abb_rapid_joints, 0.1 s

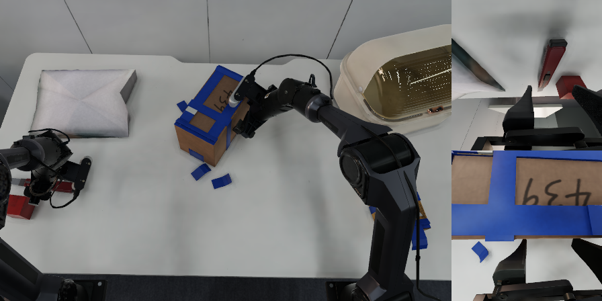R joints 19 126 -89 27 36 -61, 461 -77 86, 26 42 -87, 87 -49 2, 89. L joints 6 107 -45 54 37 57, 285 447 64, 6 50 -87, -99 11 -1, 76. Camera -8 -8 845, 43 -2 -90, -1 -100 2
T_ROB_R: MoveAbsJ [19.3,125.5,-89.2,27.0,35.8,-60.6], vmax, fine, tool0;
T_ROB_R: g_MoveTo 88.9;
T_ROB_L: MoveAbsJ [5.7,107.2,-44.7,53.7,37.4,56.5], vmax, fine, tool0;
T_ROB_L: g_MoveTo 76.3;

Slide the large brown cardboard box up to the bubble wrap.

T_ROB_R: MoveAbsJ [23.8,132.6,-101.9,30.4,35.7,-57.2], vmax, fine, tool0;
T_ROB_R: g_MoveTo 89.3;
T_ROB_L: MoveAbsJ [5.7,107.2,-44.6,53.7,37.4,56.8], vmax, fine, tool0;
T_ROB_L: g_MoveTo 77.6;
